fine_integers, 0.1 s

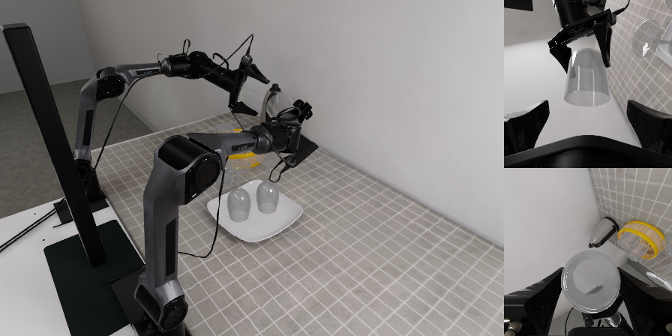R 491 -99 295, 68 69 -26, -62 35 -70, 76. L 475 18 327, 41 -86 -30, -19 24 -95, 100. Camera -98 -715 684, 50 67 -54, 80 -60 1
49073,-9885,29483,-13137,12755,-71,7624,47509,1793,32727,-6069,22911,-17038,9980

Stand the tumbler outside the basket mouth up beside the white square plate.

49068,-9884,29485,-13183,12742,-113,7031,47505,1804,32732,-6067,22901,-17041,9980
